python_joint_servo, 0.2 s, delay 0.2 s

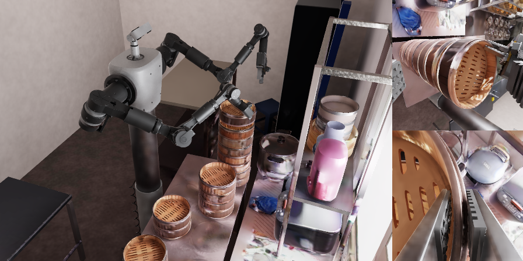R joints -31 108 50 -64 28 81 2, 590 159 521, 40 46 -79, 76 -65 0, 11. L joints -155 -96 65 -86 -28 141 -16, 591 404 637, 12 -66 -74, -5 -75 66, 80. Camera 877 -1473 1540, -29 77 -56, 94 35 0
right.servo_j([-0.537, 1.887, 0.868, -1.122, 0.495, 1.410, 0.027])
right.gripper.move(0.011)
left.servo_j([-2.697, -1.672, 1.132, -1.500, -0.496, 2.469, -0.276])
left.gripper.move(0.080)

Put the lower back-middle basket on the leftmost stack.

right.servo_j([-0.557, 1.871, 0.859, -1.129, 0.492, 1.393, 0.028])
right.gripper.move(0.000)
